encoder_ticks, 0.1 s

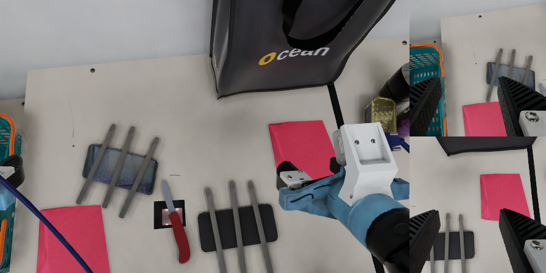R joints 25 59 -63 -13 65 30, 261 -216 246, 58 6 -82, -2 -100 -8, 67. L joints -5 66 -75 -2 65 6, 313 260 289, 62 -6 -78, -15 -99 -4, 61. Camera 164 -40 733, 33 -3 -94, -11 -99 -1
2332,2714,1335,1905,2785,2384,67,1987,2797,1193,2024,2785,2117,61

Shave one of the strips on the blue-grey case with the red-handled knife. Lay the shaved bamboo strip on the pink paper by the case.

2483,2820,1362,1817,2731,2583,51,1951,2937,1145,2019,2747,2128,42
